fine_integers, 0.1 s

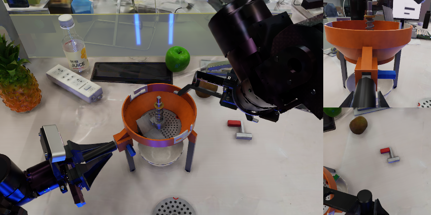R 379 -169 266, 59 -13 -79, -33 -94 -9, 13. L 363 87 126, 47 -88 4, -88 -47 -1, 20. Camera 71 -26 604, 65 -1 -76, -1 -100 0
37907,-16852,26562,29027,-5357,10024,1323,36302,8670,12636,15261,-9222,15887,2043

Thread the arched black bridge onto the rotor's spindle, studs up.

38531,-14168,27806,27674,-5930,12005,0,36301,8671,12634,15261,-9223,15888,0
